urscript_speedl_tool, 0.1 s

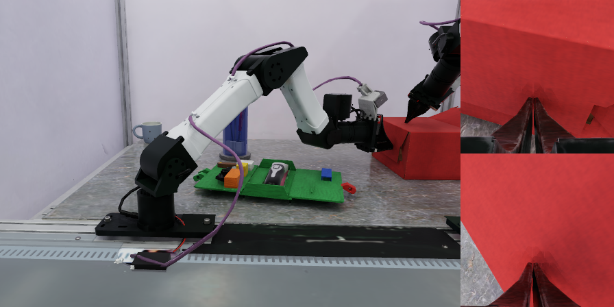R 498 158 951, 0 74 67, 64 52 -57, 0. L 434 226 920, 96 4 28, 28 0 -96, 0. Camera 300, 0 26 96, 100 0 0

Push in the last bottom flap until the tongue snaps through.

speedl(in_tool([-0.002, -0.004, 0.000, 0.02, 0.02, 0.00]), a=5) # right
rq_move(255) # right
speedl(in_tool([0.000, 0.008, 0.023, 0.06, 0.06, 0.00]), a=5) # left
rq_move(255) # left
